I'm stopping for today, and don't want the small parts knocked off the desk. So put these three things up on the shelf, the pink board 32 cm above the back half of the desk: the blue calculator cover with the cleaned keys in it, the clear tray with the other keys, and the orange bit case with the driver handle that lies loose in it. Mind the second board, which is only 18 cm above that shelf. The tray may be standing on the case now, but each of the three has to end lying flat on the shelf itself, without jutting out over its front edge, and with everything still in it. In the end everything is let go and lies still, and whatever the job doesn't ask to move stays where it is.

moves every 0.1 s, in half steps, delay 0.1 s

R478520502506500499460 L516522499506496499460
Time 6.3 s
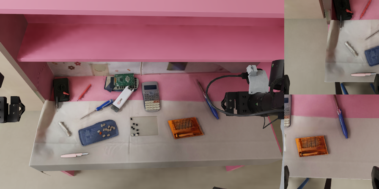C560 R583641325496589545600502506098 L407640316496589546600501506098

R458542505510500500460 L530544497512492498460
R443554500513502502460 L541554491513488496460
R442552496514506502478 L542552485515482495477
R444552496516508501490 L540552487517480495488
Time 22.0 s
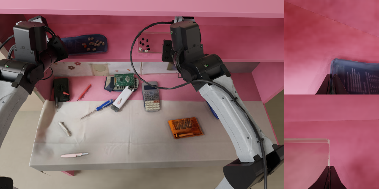C560 R534627376500551586600500500002 L437632373498552585593469521005

R494536521493498497499 L501510516
R493538516493498497499 L500516510496502501496
R494540513493498497499 L499522508
R494548511491500497499 L499528508
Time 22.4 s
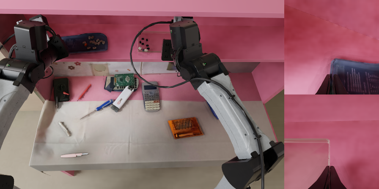C560 R534628377499551586600500501002 L437632375499551586593468521005

R495558509489500496499 L499534506
R497560507489500496499 L499534506
R497554507489500496499 L500534502492500501496
R499546504489500496499 L500534500492500501496
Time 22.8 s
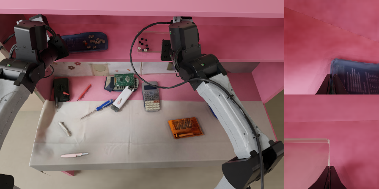C560 R534630378499551586600500501002 L437632376499550587592468520005

R499540504491500495499 L500534500492500501496
R499540504491500497499 L500534500492500501496
R499542504491500495499 L500534500492502501496
R499542504491500495499 L500534500492502501496
R499542504489500496499 L500534500492502501496
R499542504489500496499 L500534500492500501496
R499540504491500495499 L500534500492500501496
R499540504491500495499 L500534500492500501496
R499540504491500495499 L500534500492500501496
R499542504491500495499 L500534500492502501496
R499542504489500496499 L500534500492502501496
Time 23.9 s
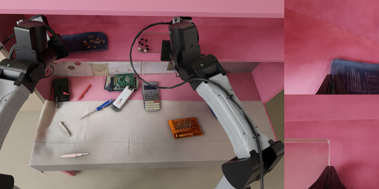C560 R534630378499551586600500501002 L437632376499550587592468520004

R499536504491500497499 L500534500492500501496
R499532504491500497499 L500534498490500502496
R499532504491500497499 L500534498490500502496
R497532505491500497499 L500532498492500501496
R497532505493500497499 L500534498492500501496
R497532505493500497499 L500534498490500502496
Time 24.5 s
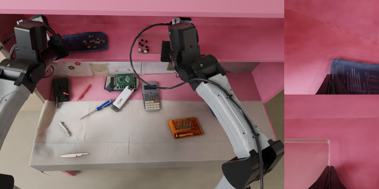C560 R534631378499551586600500501002 L437632376499549587592467520004

R497532505491500497499 L500534498490502502496
R497534505491500497499 L500534498490502502496
R497532505491500497499 L500534498490502502496
R497532505491500497499 L500534498490500502496
R497532505493500497499 L500534498490500502496
R497532505493500497514 L500534498490500502514
R497532505491500497513 L500534498490500502513
